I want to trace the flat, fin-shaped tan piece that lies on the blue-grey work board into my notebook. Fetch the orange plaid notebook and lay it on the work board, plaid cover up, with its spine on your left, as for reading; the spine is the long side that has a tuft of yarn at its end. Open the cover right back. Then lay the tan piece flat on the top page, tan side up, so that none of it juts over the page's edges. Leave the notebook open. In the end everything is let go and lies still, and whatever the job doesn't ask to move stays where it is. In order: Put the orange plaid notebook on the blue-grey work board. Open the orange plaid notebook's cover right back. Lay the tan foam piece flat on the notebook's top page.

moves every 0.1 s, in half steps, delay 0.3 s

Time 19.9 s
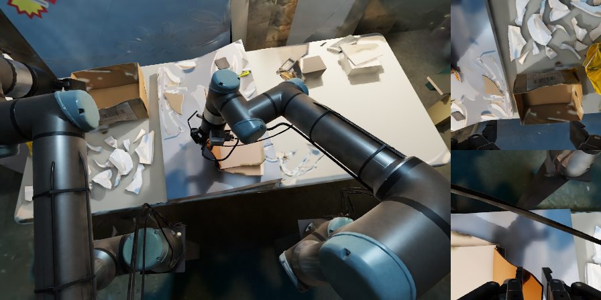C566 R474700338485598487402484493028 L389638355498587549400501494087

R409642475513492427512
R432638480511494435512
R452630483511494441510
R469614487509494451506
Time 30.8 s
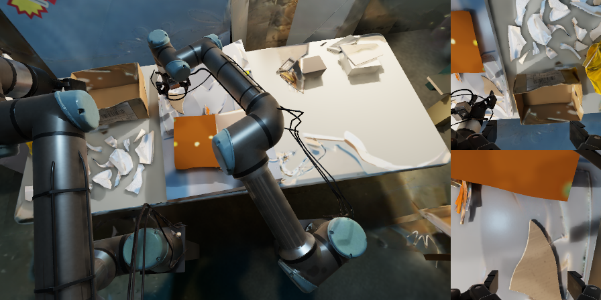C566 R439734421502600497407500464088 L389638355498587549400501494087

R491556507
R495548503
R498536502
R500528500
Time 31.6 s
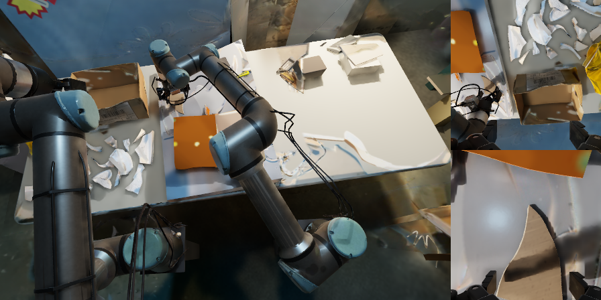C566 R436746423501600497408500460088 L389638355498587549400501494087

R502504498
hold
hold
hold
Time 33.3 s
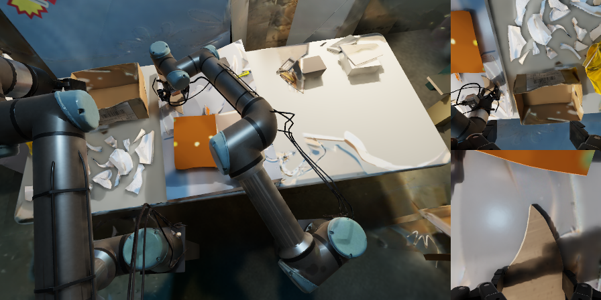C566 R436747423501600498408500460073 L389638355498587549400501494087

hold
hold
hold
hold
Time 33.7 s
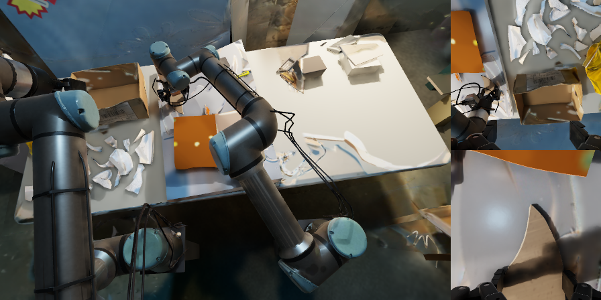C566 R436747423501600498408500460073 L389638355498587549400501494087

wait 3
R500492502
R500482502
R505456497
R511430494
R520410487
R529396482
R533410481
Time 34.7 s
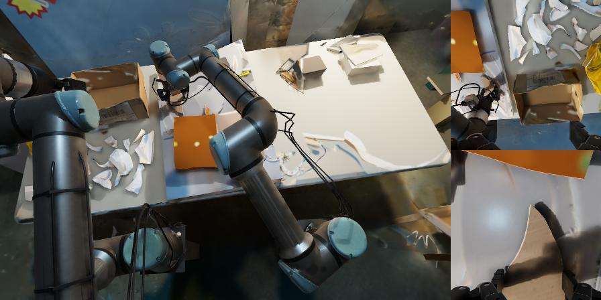C566 R436744422501600498408500460073 L389638355498587549400501494087

R531424482
R524450487
R516470490
R509484495
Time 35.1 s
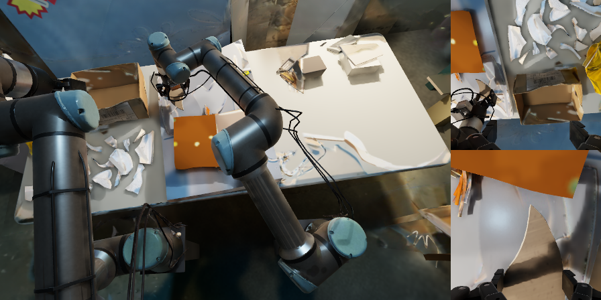C566 R439732420501600498408500460073 L389638355498587549400501494087

R507492497
R504498499
hold
hold
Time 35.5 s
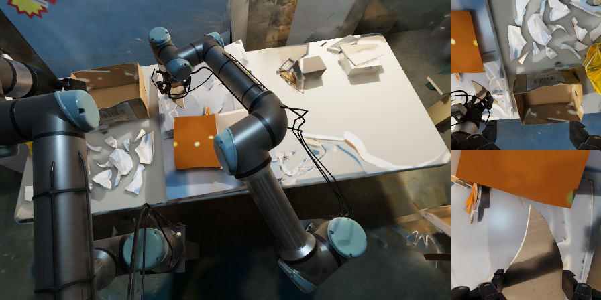C566 R441729419501600498408500460072 L389638355498587549400501494087

hold
hold
hold
hold
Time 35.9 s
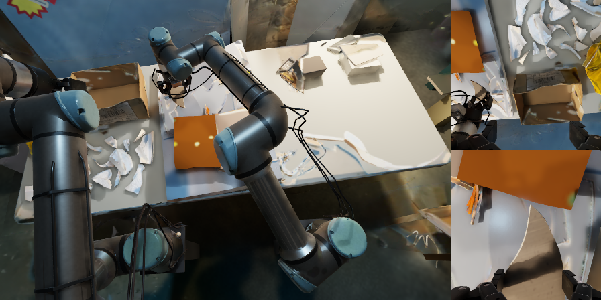C566 R442729419501600498408500460072 L389638355498587549400501494087

R511498494
R522498487498500498490
R555496468499502496490
R584492450499502494490
R622490427499504492490
R651488409500504488490
R670488397500504488490
R682488389500504486490
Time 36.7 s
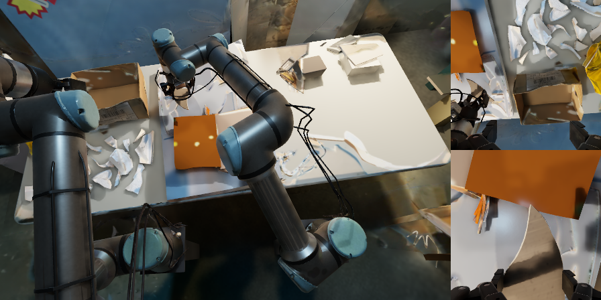C566 R449728415503600497408502460072 L389638355498587549400501494087

R686488386500504486490
R689488384498504486490
R689488384498504486490
R689488384498504486490
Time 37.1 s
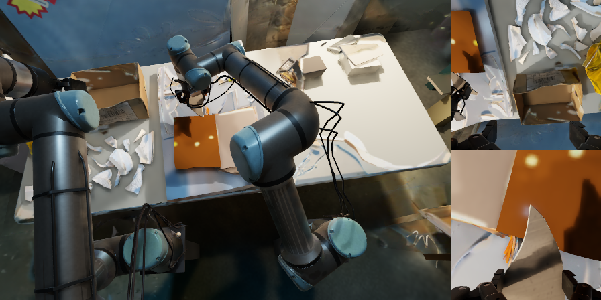C566 R469726403509600497408507462072 L389638355498587549400501494087

R678496386500504486490
R667502391500504488490
R642516401499502490490
R620528410499502492490
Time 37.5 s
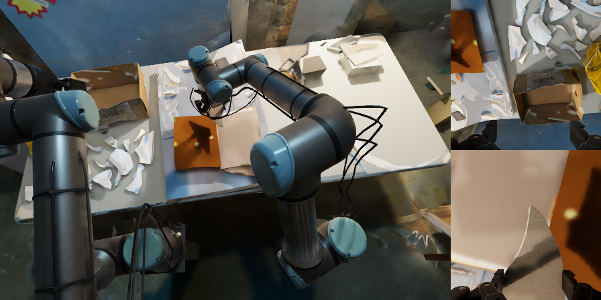C566 R492725389515599496408512463072 L389638355498587549400501494087

R589540428
R567546443
R544546462
R528542476
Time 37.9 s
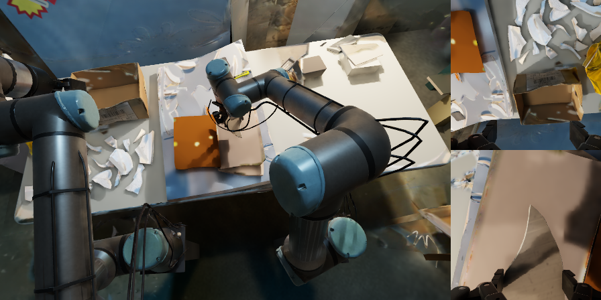C566 R508727378519598496408516464072 L389638355498587549400501494087

R516534486
R509526493
R505518497
R505512497
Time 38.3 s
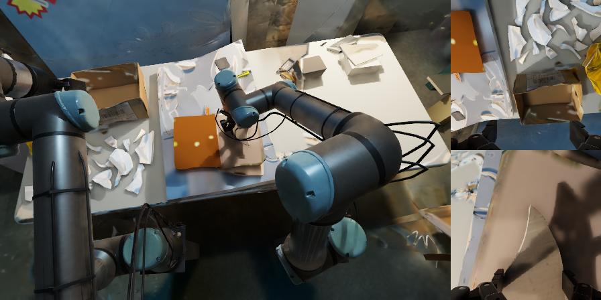C566 R514732373519598496408517465072 L389638355498587549400501494087

R502508498
R502506498
R500504500
hold
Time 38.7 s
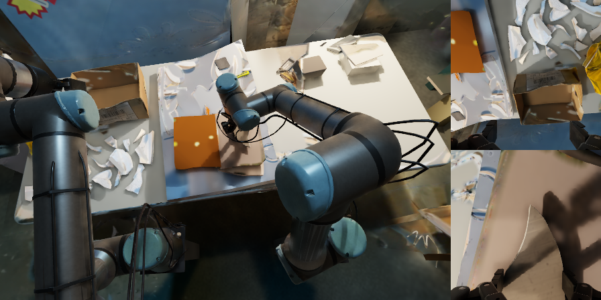C566 R514734373519598496408517465072 L389638355498587549400501494087

hold
hold
hold
hold
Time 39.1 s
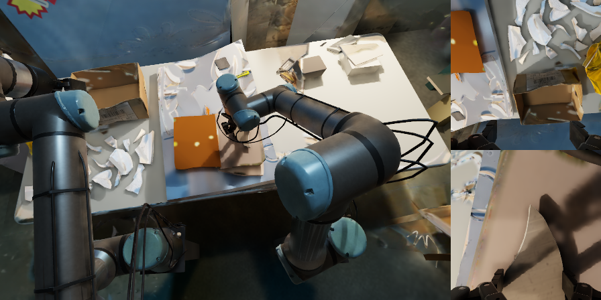C566 R514734373519598496408517464072 L389638355498587549400501494087

hold
R500498500500500500515
R500498500500500500515
R500500500500500500515
R500500500500500500515
R500500500502500500512
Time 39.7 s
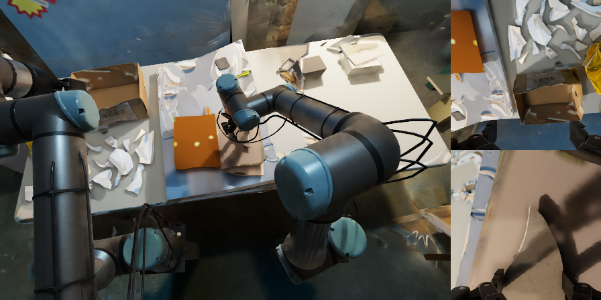C566 R514734373519598496408517464072 L389638355498587549400501494087

R500498500
R496484499
R494470499
R504446501
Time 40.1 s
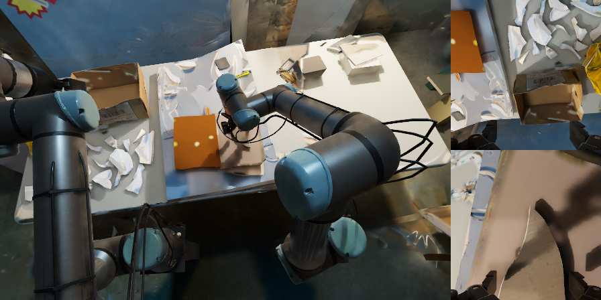C566 R514734373519598496408517465087 L389638355498587549400501494087

R514424502
R548410503
R580402504
R623402502
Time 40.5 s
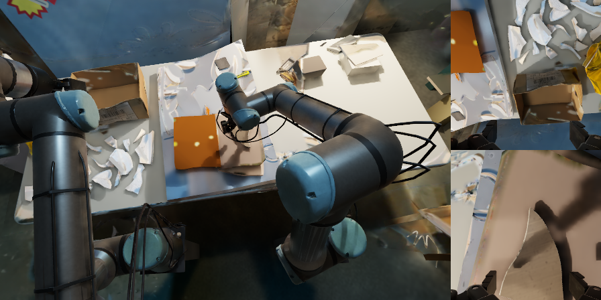C566 R514730373519598496408517465088 L389638355498587549400501494087

R656404500
R678408496
R691410495
R685416494
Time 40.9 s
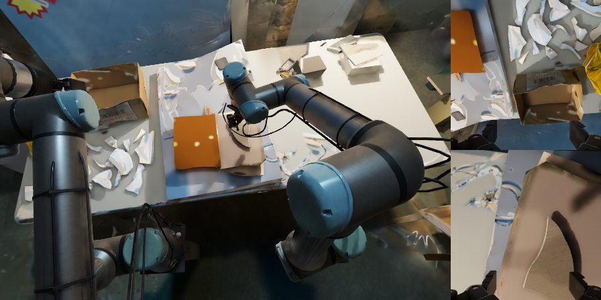C566 R524718374519598497408517465088 L389638355498587549400501494087

R675424495
R642440494
R612454494
R574470494
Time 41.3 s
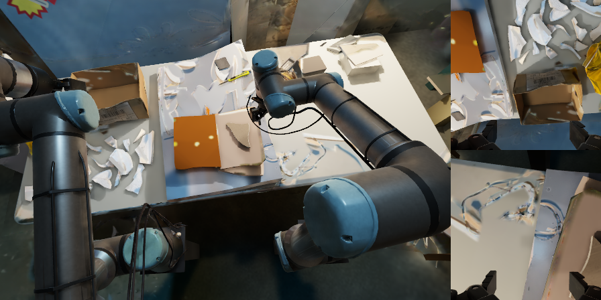C566 R547707374519598497408517465088 L389638355498587549400501494087

R543482496
R523492497
R510498497
R507500497
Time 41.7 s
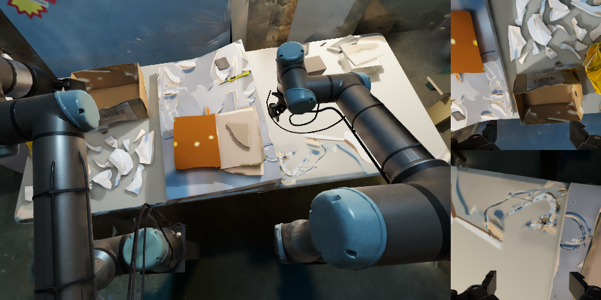C566 R559702373519598497408517465088 L389638355498587549400501494087

R502500498
R502502498
hold
hold
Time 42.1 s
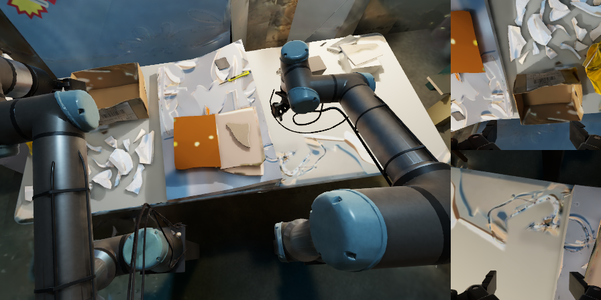C566 R560701373519598497408517465088 L389638355498587549400501494087

hold
hold
hold
hold
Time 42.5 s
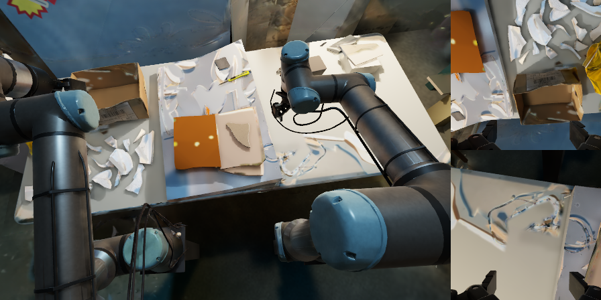C566 R561702373519598496408517465088 L389638355498587549400501494087

hold
hold
hold
hold
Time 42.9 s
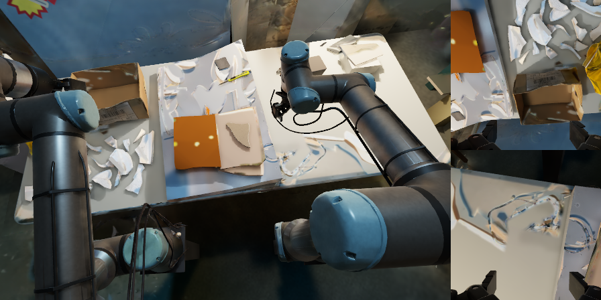C566 R561702373519598496408517465088 L389638355498587549400501494087

hold
hold
hold
hold
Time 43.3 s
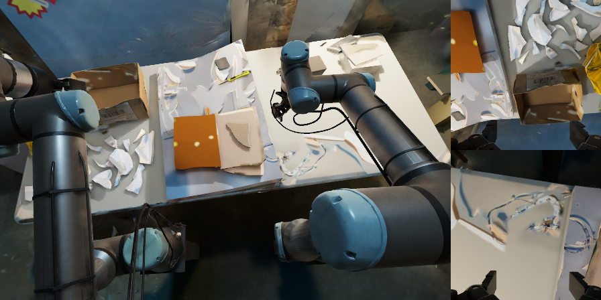C566 R561702373519598496408517465088 L389638355498587549400501494087

done
